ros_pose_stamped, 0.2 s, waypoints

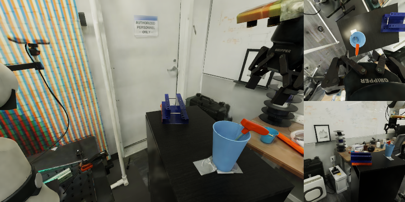R 568 -178 236, -17 12 -98, 55 84 1, 87. Camera 210 -308 365, 42 80 -42, 88 -47 -3
pose: {position: {x: 0.5685, y: -0.1782, z: 0.2363}, orientation: {x: -0.282, y: -0.954, z: -0.033, w: 0.097}}
gripper: {position: 0.0875}

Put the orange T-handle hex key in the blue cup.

pose: {position: {x: 0.5698, y: -0.1799, z: 0.2372}, orientation: {x: -0.283, y: -0.953, z: -0.031, w: 0.101}}
gripper: {position: 0.0877}
